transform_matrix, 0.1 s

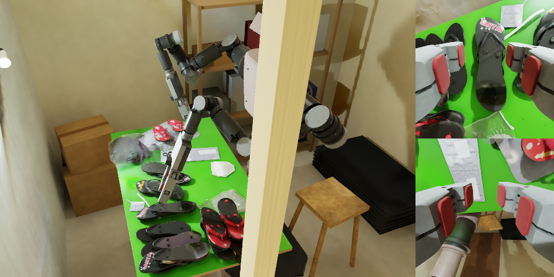R 299 -271 150, -26 28 -92, -34 -92 -19, 47. L 555 168 104, 45 12 -89, -26 -93 -25, 77. Camera 746 1242 1120, -28 -78 -56, -94 34 0
right matrix: 0.904 -0.338 -0.261 0.299 -0.263 -0.922 0.283 -0.271 -0.336 -0.187 -0.923 0.150; gripper: 0.047
left matrix: 0.857 -0.258 0.445 0.555 -0.341 -0.933 0.117 0.168 0.385 -0.252 -0.888 0.104; gripper: 0.077

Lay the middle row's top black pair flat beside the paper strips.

right matrix: 0.904 -0.338 -0.261 0.299 -0.263 -0.923 0.282 -0.272 -0.336 -0.186 -0.923 0.150; gripper: 0.046
left gripper: 0.076
